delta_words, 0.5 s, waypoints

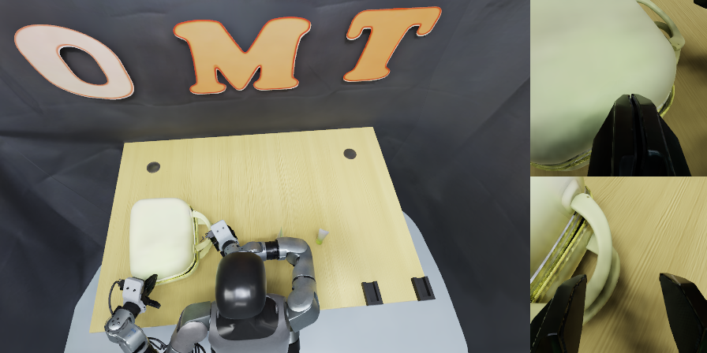R -158 1006 370, -47 51 72, 85 2 53, 45. L -335 965 199, 27 44 85, 96 -4 -29, 0. Camera 1156, 1 86 51, 100 -1 0

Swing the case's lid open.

R left 25 down 15 away 2 tipnear 11 cw 7 tipright 7 close 1 L right 2 down 31 near 13 tipnear 2 cw 1 tipleft 1
